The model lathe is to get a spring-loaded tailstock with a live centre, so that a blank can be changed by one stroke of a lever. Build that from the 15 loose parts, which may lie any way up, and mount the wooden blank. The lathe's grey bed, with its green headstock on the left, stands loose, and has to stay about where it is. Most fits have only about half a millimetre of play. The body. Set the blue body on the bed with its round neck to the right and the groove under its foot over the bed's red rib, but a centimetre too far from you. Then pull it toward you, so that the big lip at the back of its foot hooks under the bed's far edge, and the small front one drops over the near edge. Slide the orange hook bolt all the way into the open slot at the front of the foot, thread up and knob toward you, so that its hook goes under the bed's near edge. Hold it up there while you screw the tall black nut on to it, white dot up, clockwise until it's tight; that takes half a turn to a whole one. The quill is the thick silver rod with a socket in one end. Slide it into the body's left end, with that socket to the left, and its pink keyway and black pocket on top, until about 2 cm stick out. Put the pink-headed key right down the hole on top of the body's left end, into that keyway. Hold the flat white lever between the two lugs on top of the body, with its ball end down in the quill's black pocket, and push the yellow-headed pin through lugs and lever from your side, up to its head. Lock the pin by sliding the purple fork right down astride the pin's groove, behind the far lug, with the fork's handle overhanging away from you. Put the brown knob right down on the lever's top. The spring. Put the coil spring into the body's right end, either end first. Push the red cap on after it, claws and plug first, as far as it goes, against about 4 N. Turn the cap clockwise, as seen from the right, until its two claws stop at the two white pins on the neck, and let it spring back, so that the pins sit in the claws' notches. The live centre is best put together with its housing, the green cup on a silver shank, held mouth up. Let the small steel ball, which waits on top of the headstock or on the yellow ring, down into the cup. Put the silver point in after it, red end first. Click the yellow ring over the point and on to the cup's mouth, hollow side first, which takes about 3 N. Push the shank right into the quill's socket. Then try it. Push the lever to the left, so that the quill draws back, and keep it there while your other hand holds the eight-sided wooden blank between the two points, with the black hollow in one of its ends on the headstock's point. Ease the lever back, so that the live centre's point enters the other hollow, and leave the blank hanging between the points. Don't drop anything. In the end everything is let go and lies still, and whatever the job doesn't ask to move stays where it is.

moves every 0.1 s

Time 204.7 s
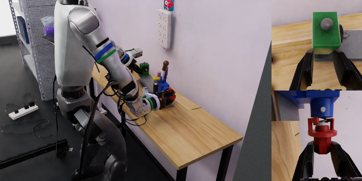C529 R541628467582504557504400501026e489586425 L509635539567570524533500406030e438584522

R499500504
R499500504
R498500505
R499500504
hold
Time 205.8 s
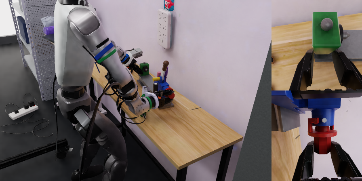C529 R540628469583504556503400502026e489586427 L509635539567570524533500406030e438584522

R496499509502498501490
R495499511502498501490
R494499512503497501490
R494498513502497501490
R494499512503497501490
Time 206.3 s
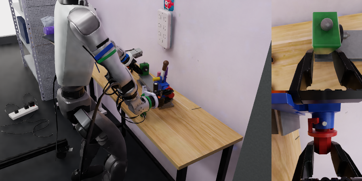C529 R540628470583503556503400502026e488587428 L509635539567570524533500406030e438584522

R494499512502497501490
R495499510502497501490
R496499508502497501490
R496499508502497501490
R496499508502498501490
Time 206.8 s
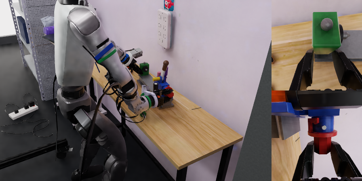C529 R540628471583503556503400501026e489586428 L509635539567570524533500406030e438584522

R496499508502498501490
R496499507
R496499507502498501490
R496499507502498501490
R496499507500498506490
R496500507498498511490
R495501509495498519490
R495502507493498525490
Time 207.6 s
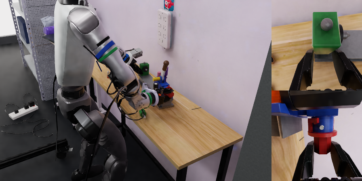C529 R540629471581518556517402507026e492583423 L509635539567570524533500406030e438584522

R494502508492498530490
R493502508492499532490
R493502508492499530490
R493502508493499528490
R493501507495499524490
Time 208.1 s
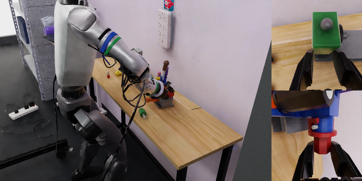C529 R539630471565557550555419520026e500572418 L509635539567570524533500406030e438584522

R493501507496499521490
R493500508498499516490
R494499508499499513490
R495498508501499509490
R495498508502499505490
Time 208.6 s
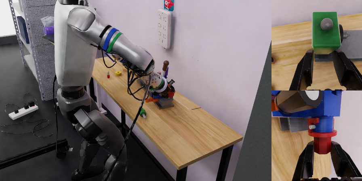C529 R539630471554570546568431525026e503568418 L509635539567570524533500406030e438584522

R496498508503499503490
R496498508503499502490
R496498508503499502490
R496497508503499502490
R496498508503499502490
R496498508503499502490
R497498505502499501490
R499498502502499500490
R499499501501499500490
R500499499
R501500496500500500490
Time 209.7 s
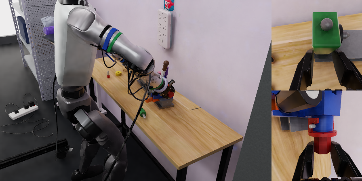C529 R539630471554570546568431525026e503568418 L509635539567570524533500406030e438584522

R501500497
R501500497
R501500498
R501500498
R501500498
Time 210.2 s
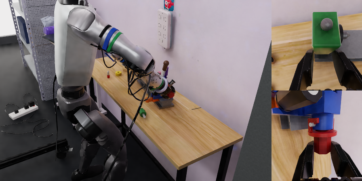C529 R539630470554570547568431525026e503568417 L509635539567570524533500406030e438584522

R501500498
R501500498
R501500498
R501500498
R501500498
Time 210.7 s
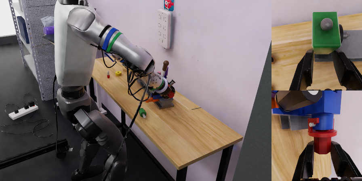C529 R539630470554570547568431525026e503568417 L509635539567570524533500406030e438584522

hold
hold
R501500499499501499514 L500500500500500500514
R501500499499501499511 L500500500500500500511
R501500499499501499509 L500500500500500500509
R500498503 L499500502
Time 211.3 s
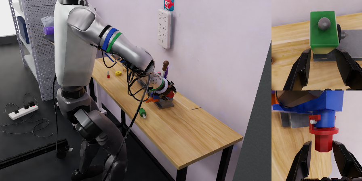C529 R539631469554571545568432525036e503568417 L509635538568570523532499405040e437584522

R500498503
R500498502
R499496501501500500500 L497497500
R496495499501499501500 L495494498
R494491495 L490488496
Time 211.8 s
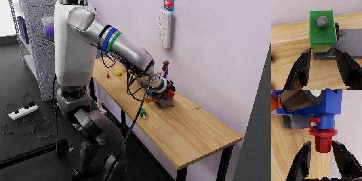C529 R538630470554570547568431525036e503567416 L508634537567570523533500406040e436584522

R492487492 L486483497
R489485491 L485481496501506503500
R488483490 L487480495502511507500
R485489487497502509500 L491480496504520512500
R481496483493504518500 L493482495505526516500
